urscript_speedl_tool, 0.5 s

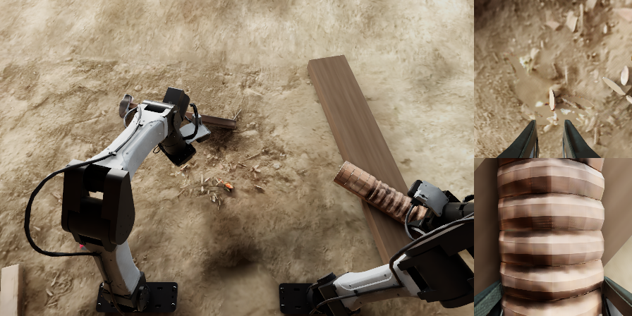R 470 767 170, -27 94 21, 60 -1 80, 72. L -160 791 343, 4 100 2, 67 -1 -74, 22. Camera 853, 0 92 40, 100 0 0

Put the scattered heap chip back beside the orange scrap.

speedl(in_tool([0.000, 0.000, 0.000, 0.01, 0.00, 0.00]), a=5) # right
rq_move(113) # right
speedl(in_tool([0.002, -0.001, 0.000, 0.01, 0.01, 0.01]), a=5) # left
rq_move(196) # left
